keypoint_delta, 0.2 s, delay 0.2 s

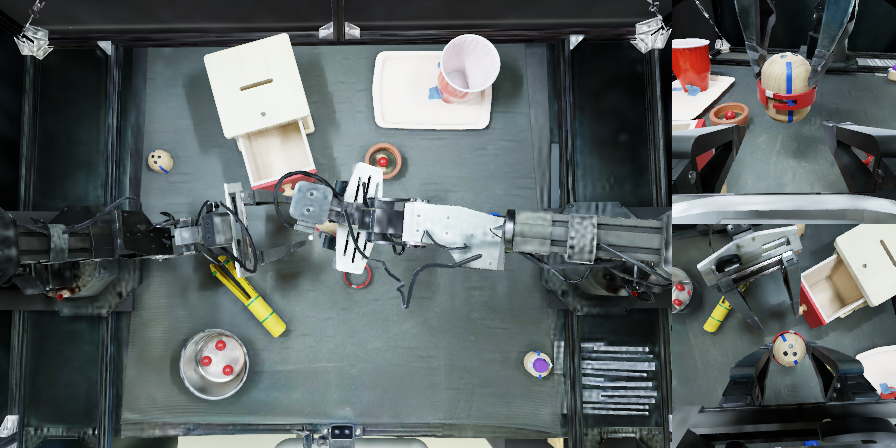R -25 703 66, -53 84 12, 21 -1 98, 46. L -76 734 59, 98 14 15, 15 0 -99, 62. Camera 849, -1 100 8, 100 1 0

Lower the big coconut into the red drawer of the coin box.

R497505499511500541493500456 L500500500501500496499500504
